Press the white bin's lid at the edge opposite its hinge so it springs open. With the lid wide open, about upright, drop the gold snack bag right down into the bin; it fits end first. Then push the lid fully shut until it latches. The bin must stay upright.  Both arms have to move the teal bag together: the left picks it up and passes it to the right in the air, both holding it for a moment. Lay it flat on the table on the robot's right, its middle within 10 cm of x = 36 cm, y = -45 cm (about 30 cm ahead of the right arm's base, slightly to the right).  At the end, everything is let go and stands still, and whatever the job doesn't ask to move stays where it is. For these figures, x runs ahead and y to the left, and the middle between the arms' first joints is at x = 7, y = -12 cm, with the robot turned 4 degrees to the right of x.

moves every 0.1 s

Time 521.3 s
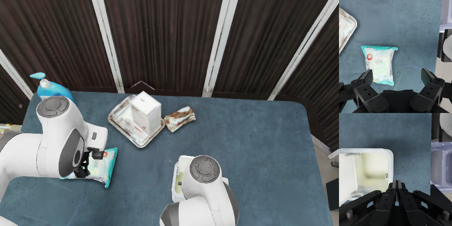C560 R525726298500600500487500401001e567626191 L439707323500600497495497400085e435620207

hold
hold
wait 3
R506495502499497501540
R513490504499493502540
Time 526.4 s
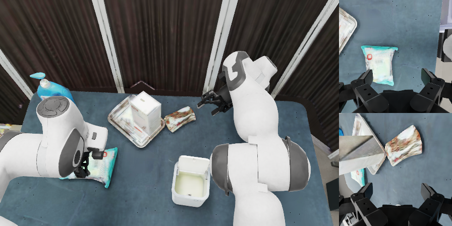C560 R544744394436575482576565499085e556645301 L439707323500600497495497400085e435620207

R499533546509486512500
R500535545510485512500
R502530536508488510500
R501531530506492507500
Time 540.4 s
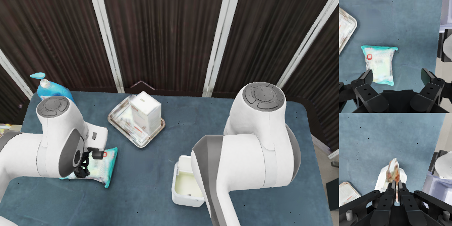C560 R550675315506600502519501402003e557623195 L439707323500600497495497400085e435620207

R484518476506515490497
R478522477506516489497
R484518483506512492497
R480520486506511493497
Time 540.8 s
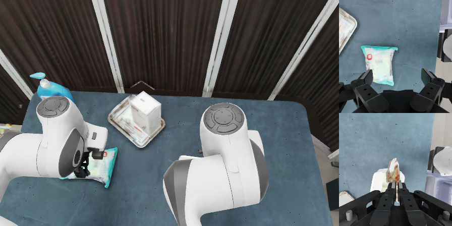C560 R542680308518598503506502400003e553628189 L439707323500600497495497400085e435620207

R476521488507512494497
R469525489508513494497
R475521493508510495497
R475523495510511494497
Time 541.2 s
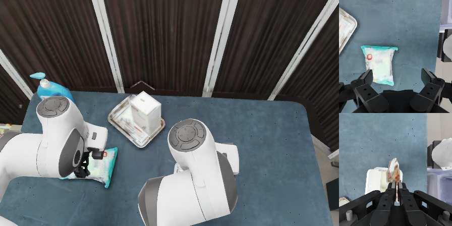C560 R533686304526597504495505400003e550630186 L439707323500600497495497400085e435620207

R476522496511513493497
R478521498511512494497
R480520499509509496497
R484519502507505498497
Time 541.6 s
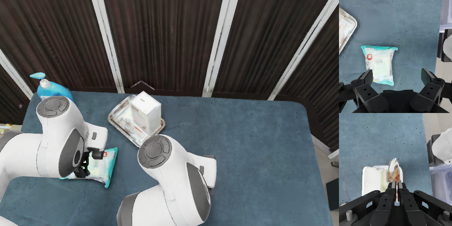C560 R525692301533594506486511402003e547631185 L439707323500600497495497400085e435620207

R488517503506504500497
R490515505505503501497
R492511506505502501497
R495510508504501501497
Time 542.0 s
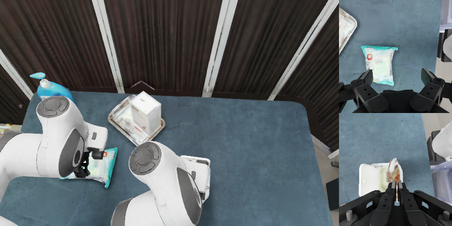C560 R523696300534594507484513402003e546632185 L439707323500600497495497400085e435620207

R497510509504501501497
R498512510504501502497
R499513510504501502497
R499513510504501502497
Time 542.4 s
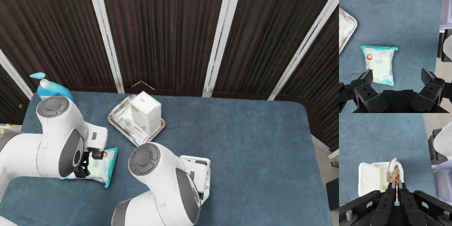C560 R522698301534594507484513402003e546631186 L439707323500600497495497400085e435620207

R499511509503501502497
R499508508503501501497
R498505508504501501497
R498503508504500501497
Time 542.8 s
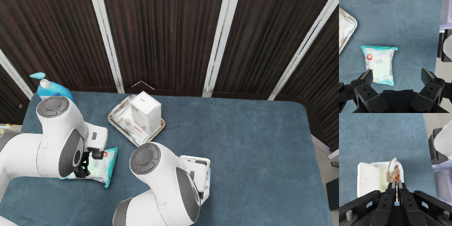C560 R522700302535594507484513402003e545631186 L439707323500600497495497400085e435620207

R498503507504500501497
R499502507504500502497
R499502505503500501497
R500502503
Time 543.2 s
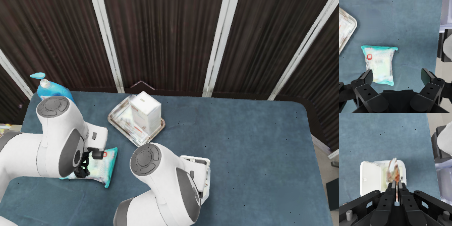C560 R522701303534594509484515402003e545631186 L439707323500600497495497400085e435620207

hold
hold
hold
hold
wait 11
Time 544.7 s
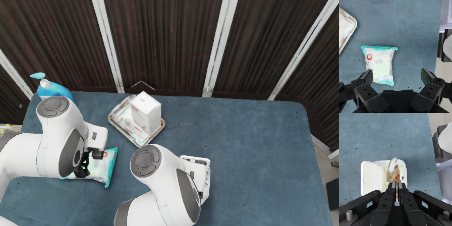C560 R522701304534594510484516403003e545631186 L439707323500600497495497400085e435620207

R500507502
R500514505500501500497
R500526509
R501536512
R501544514
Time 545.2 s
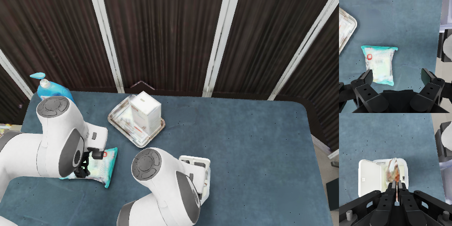C560 R522708305534593511484517403003e545630187 L439707323500600497495497400085e435620207

R502548516
R501540515
R501540515
R500542516
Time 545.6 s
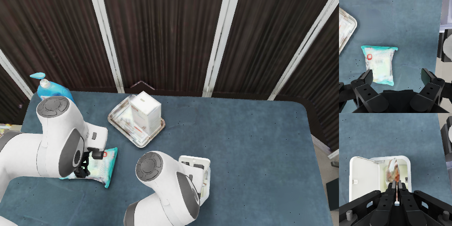C560 R523719308534593511484518403003e543628192 L439707323500600497495497400085e435620207

R499536514
R499540514
R499542515
R499535513
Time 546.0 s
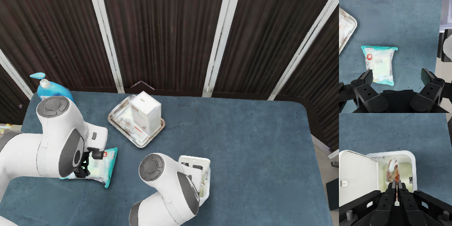C560 R523731311534593511483518403002e539624201 L439707323500600497495497400085e435620207

R499531512
R499527512
R499518511499500500520
R499512509499500500520
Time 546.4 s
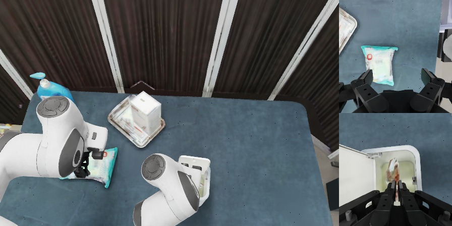C560 R523738313533594510483517403010e538621208 L439707323500600497495497400085e435620207

R499506507499499500518
R499503506500499499508
R499502506
R499501506
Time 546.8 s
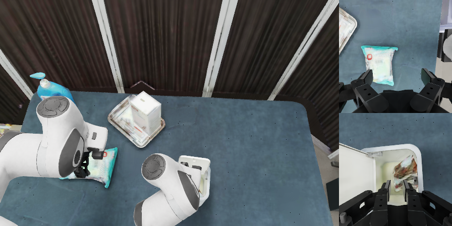C560 R523739313533594511483517403023e537621209 L439707323500600497495497400085e435620207

R499501505
R498501504
R498500503
R497499502
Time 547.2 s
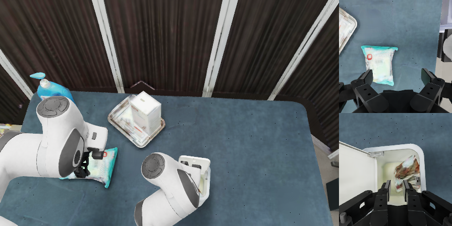C560 R524739314534593511484517403023e537620211 L439707323500600497495497400085e435620207

R498499501
R499489500498500504500
R500480499497499507500
R502463499495498513538
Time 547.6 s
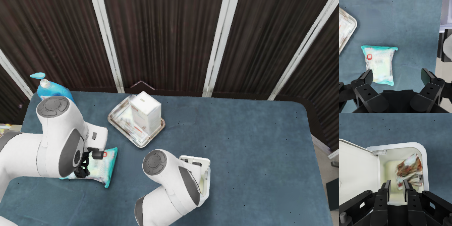C560 R523738316532594510483517403023e538620212 L439707323500600497495497400085e435620207

R504448497492496518538
R508442498491494521534
R510440499491493523524
R508452497493493520515
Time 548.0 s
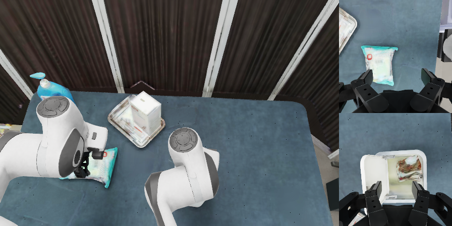C560 R527722319513599504482506402057e545619207 L439707323500600497495497400085e435620207

R504463494494493517506
R498478490495494512500
R493488487496495508500
R491494486497495506500
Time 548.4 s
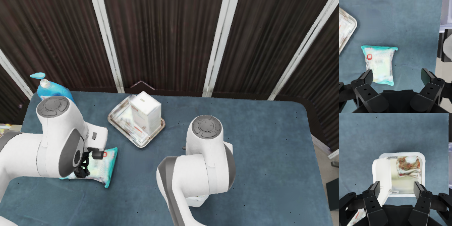C560 R530716321504600502483502401060e547619206 L439707323500600497495497400085e435620207

R490495486498495505500
R491495487498496504500
R493495487498496504500
R495496490498497503500
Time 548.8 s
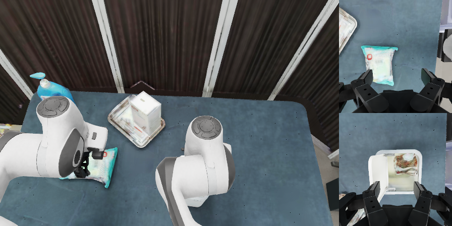C560 R528716319502600500485501401060e548619205 L439707323500600497495497400085e435620207

R498497493499498502500
R500499496
R501501498
R502502499
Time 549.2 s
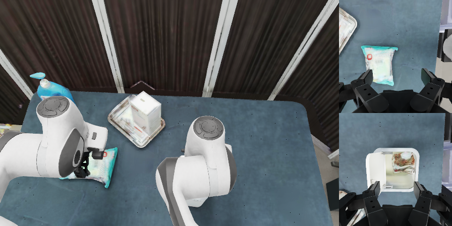C560 R527714317500600500487500401060e549620204 L439707323500600497495497400085e435620207

R502503499
R501502500
hold
hold
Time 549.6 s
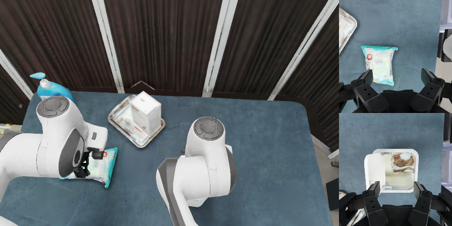C560 R527715317500600499487499401060e549620204 L439707323500600497495497400085e435620207

hold
R501500512500500500500
R502500523498500501500
R504506536497500501500
R505513549496500501500
R506516548495500500500
